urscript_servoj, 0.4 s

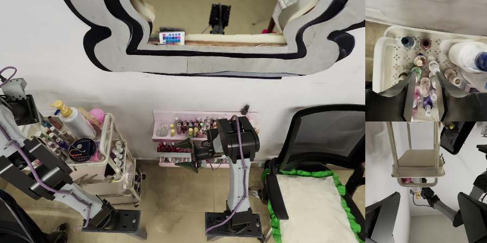R joints 10 126 45 7 -69 108, 278 -9 100, -6 93 -35, -100 -6 1, 86. L joints 51 102 100 -53 26 31, 320 529 318, 67 12 -73, 19 -98 1, 30. Camera -97 -41 950, 55 1 -83, 3 -100 0
servoj([0.1775, 2.2032, 0.7851, 0.1270, -1.1985, 1.8787]) # right
rq_move(3) # right
servoj([0.8901, 1.7832, 1.7475, -0.9180, 0.4596, 0.5457]) # left
rq_move(168) # left

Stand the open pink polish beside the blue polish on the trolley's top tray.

rq_move(0) # right
servoj([0.8985, 1.7779, 1.7645, -0.9408, 0.4878, 0.5616]) # left
